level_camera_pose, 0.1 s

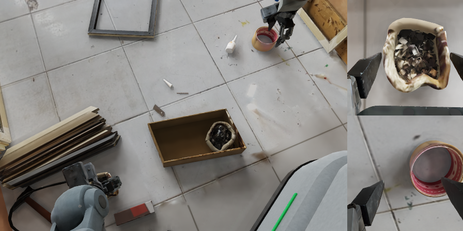R 356 782 621, 0 100 -1, -20 1 98, 74. L -217 825 106, -13 95 28, 90 0 43, 83. Camera 864, 0 93 38, 100 0 0
R589695405500600499480501598074 L446706276487595528590500543083

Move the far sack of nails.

R589696405500600499480501598074 L446706276487595528591500542043
